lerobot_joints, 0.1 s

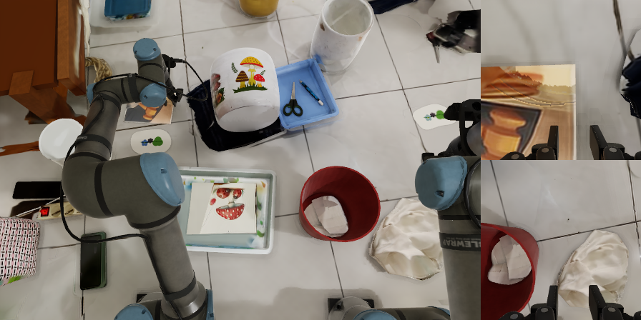R joints -88 -75 -95 -101 91 4, 374 -420 390, 0 0 -100, -2 -100 0, 32. L joints -78 -134 -73 -64 91 14, 751 326 42, 0 0 -100, -5 -100 0, 32. Camera 147 4 1117, 33 4 -94, 2 -100 -4
{"right_j1.pos": -87.6, "right_j2.pos": -74.7, "right_j3.pos": -95.3, "right_j4.pos": -101.4, "right_j5.pos": 91.1, "right_j6.pos": 3.6, "right_grip.pos": 36, "left_j1.pos": -78.5, "left_j2.pos": -133.8, "left_j3.pos": -73.3, "left_j4.pos": -64.0, "left_j5.pos": 91.3, "left_j6.pos": 14.4, "left_grip.pos": 37}

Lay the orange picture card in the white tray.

{"right_j1.pos": -87.6, "right_j2.pos": -74.7, "right_j3.pos": -95.3, "right_j4.pos": -101.4, "right_j5.pos": 91.1, "right_j6.pos": 3.6, "right_grip.pos": 36, "left_j1.pos": -78.5, "left_j2.pos": -134.7, "left_j3.pos": -74.3, "left_j4.pos": -62.1, "left_j5.pos": 91.2, "left_j6.pos": 13.6, "left_grip.pos": 37}
